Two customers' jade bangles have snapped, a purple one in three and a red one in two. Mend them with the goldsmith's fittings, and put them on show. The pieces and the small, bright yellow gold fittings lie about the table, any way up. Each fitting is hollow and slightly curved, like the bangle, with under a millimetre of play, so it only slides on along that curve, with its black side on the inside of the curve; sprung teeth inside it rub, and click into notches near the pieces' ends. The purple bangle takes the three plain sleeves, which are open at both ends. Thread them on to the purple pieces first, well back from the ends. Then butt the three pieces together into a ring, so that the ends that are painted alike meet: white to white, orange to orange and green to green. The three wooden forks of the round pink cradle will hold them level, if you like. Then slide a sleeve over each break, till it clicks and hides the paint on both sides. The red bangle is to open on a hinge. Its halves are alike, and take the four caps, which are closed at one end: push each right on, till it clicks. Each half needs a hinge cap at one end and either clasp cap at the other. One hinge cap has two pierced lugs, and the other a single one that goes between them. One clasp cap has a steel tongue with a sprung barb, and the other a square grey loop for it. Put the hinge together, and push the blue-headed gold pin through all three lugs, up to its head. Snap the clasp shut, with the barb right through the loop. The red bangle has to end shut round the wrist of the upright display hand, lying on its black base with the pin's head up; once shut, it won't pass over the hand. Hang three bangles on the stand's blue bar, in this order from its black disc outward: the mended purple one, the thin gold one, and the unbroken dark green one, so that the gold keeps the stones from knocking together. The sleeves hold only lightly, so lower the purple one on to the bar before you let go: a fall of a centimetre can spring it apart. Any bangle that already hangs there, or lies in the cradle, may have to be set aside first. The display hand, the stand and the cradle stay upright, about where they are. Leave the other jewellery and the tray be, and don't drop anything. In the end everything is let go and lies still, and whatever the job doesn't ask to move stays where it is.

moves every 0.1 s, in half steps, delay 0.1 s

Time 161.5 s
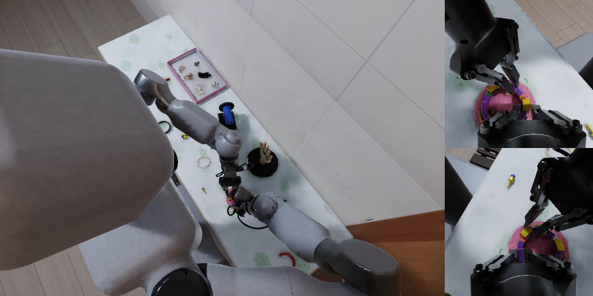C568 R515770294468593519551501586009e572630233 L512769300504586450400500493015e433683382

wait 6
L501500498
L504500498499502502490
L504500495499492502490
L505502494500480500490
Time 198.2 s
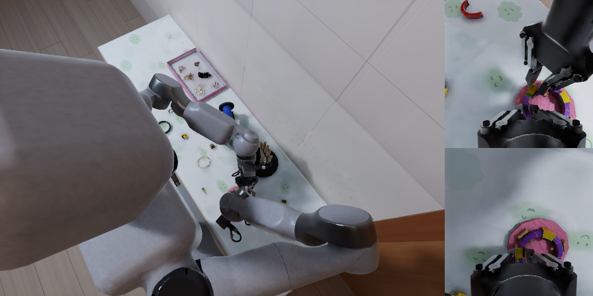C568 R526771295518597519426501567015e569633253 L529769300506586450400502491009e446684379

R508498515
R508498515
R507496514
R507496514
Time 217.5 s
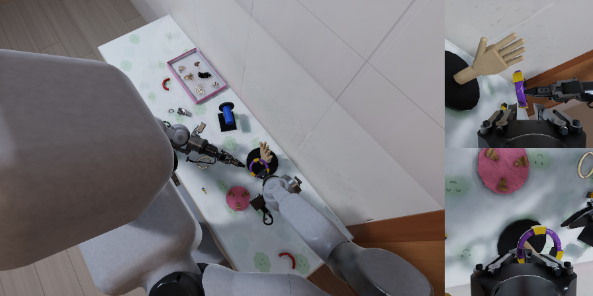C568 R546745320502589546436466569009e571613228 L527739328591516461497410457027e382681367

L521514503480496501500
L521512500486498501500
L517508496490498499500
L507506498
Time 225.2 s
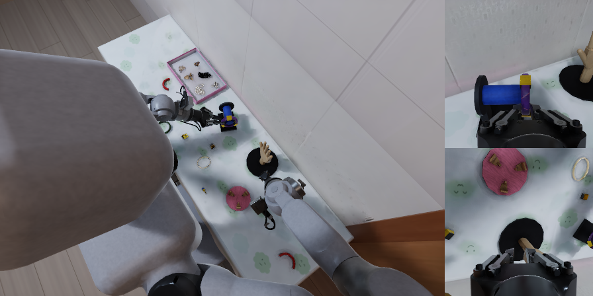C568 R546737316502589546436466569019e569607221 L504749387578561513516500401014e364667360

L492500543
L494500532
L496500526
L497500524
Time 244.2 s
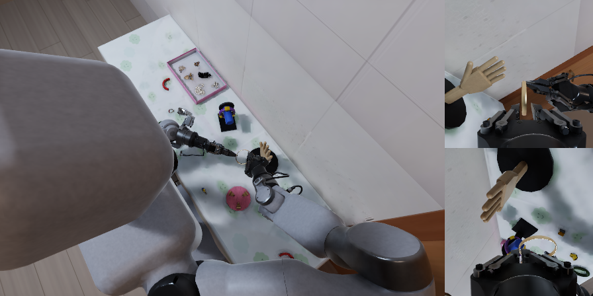C568 R529725339484561578426545450003e568604240 L518728335593500463481413454019e370690337

hold
hold
hold
L500500500499500502481
L500500500499500502481
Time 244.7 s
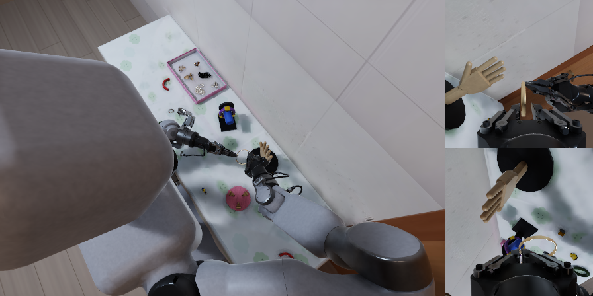C568 R529725339484560578426545450003e568604240 L518728335593500463482413454011e370690337

L500498500500500500490
L500498500500500500494
L500498500500500500494
L500498500500500500494
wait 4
R501500498500500500514
R501500498500500500512
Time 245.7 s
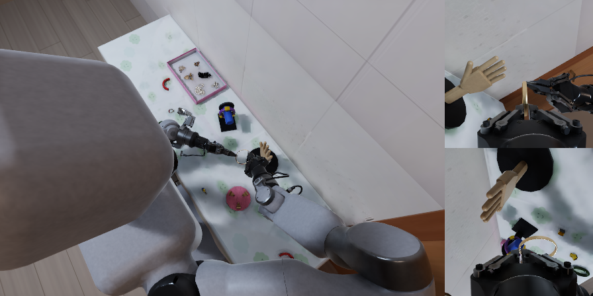C568 R529725339484560578426545450005e568604240 L518728335593500463482413454007e370690337

R500500500500500500509
hold
hold
hold
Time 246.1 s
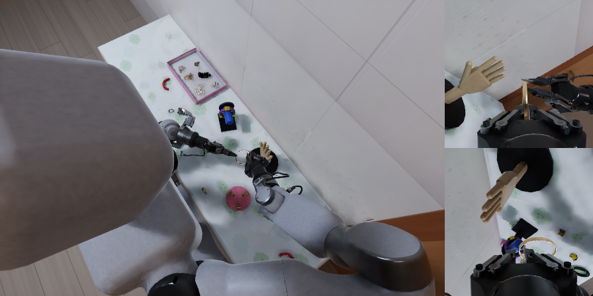C568 R529725339484561578426545450014e568603239 L518728335593500463482413454007e370690337

hold
R502492491
R504484483
R504482477
R503482476
R503482476
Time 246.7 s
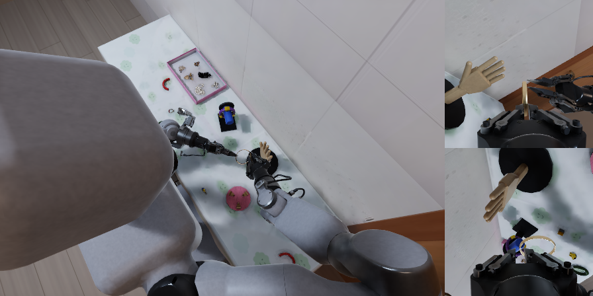C568 R530722335484560578426546450014e568600235 L518728335593500463482413454007e370690337

R503482476
R499488486
R497496495
hold
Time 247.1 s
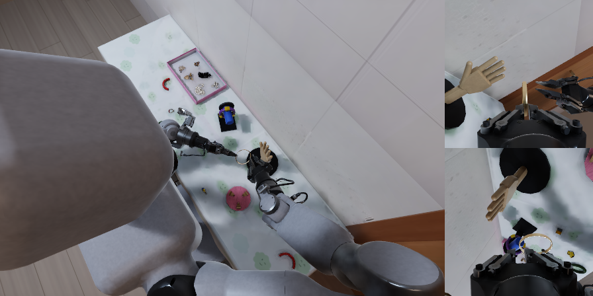C568 R531720333484560578426546450014e567598232 L518728335593500463482413454007e370690337

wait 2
L500510506504498501494e502500501
L499542523520492507494e499498502
L493580547539486513494e493494502
L485598572554480515494e490490502
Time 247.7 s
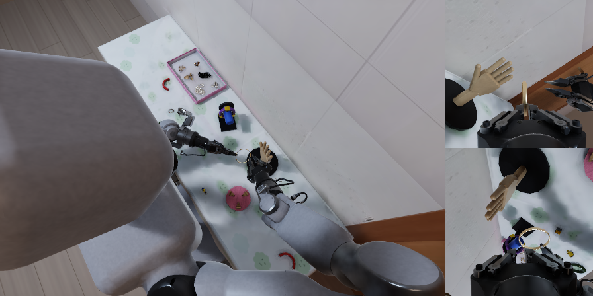C568 R530720333484561578426545450014e567598232 L518736340595509469488421440007e369689338

L478598595563474515494e487486502
L469582609569474512494e486484501
L464554609571476506494e486484501
L463524603568478501494e486484501
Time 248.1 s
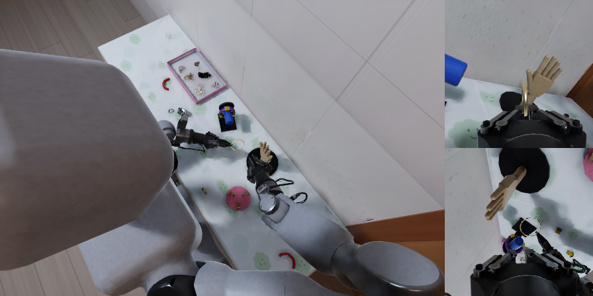C568 R530720333484560578426545450014e567598232 L513752363597525498508461408007e367687338

L466500585559484496494e486486501
L472484563549488492494e489488501
L477480541536492495494e492490501
L486486519520496496494e494492500
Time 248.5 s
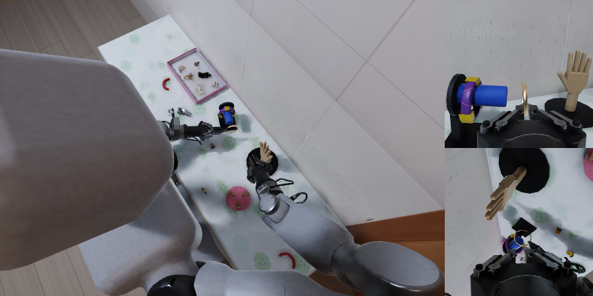C568 R530720332484560578426545450014e567598232 L507750377597519516516497401007e365684338

L493492508507498498494e497498500
L499500502
hold
hold
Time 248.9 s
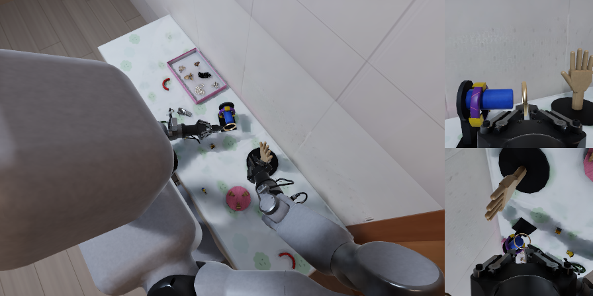C568 R530720332484560578426545450014e567598232 L506750378597518517517500401007e364683338

hold
L503496500
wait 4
L500500516
L501502530
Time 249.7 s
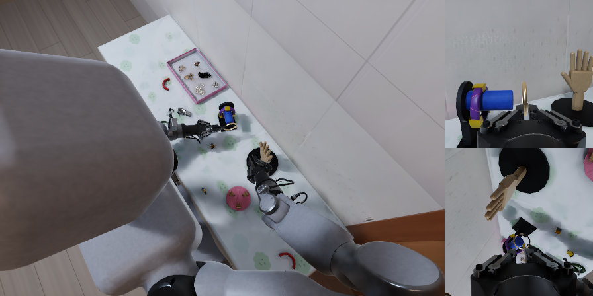C568 R530720332484560578426545450014e567598232 L506749378597517517517500401007e364684339

L496504541
L493502542
L492502540
L493502536
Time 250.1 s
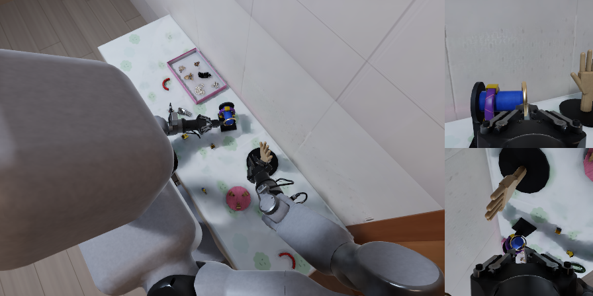C568 R530720332484560578426545450014e567598232 L506749386597517517517500401007e365684341

L495504524
L494502522e504506495
L494502519e504506495
L494502522
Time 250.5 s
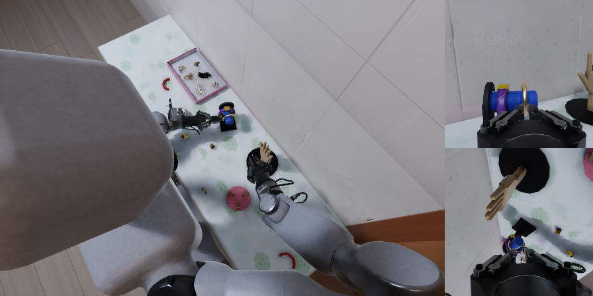C568 R530720332484560578426545450014e567598232 L505749390597517517517500401007e366684343

L496502517
L497502513
L496506510
L498508509
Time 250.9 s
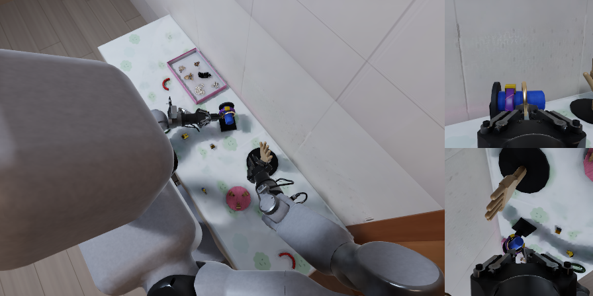C568 R530720332484560578426545450014e567598232 L504749392597517517517500401007e367684343

L498510509
L498510506
L496510502e505508491
L497506500e502508491
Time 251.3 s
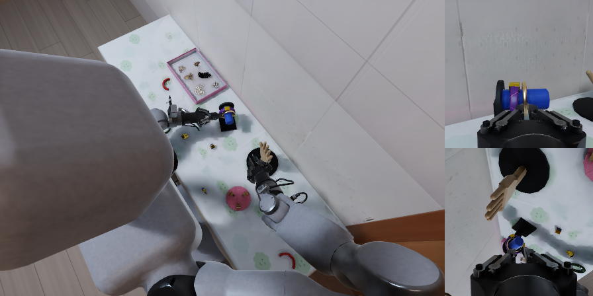C568 R530720332484560578426545450014e567598232 L504750394597517517517500401007e367685343

L497504503
L497504500
L498504499
L498504499
L497504500
hold
L498504499
L498504499
L498506499
L500506500
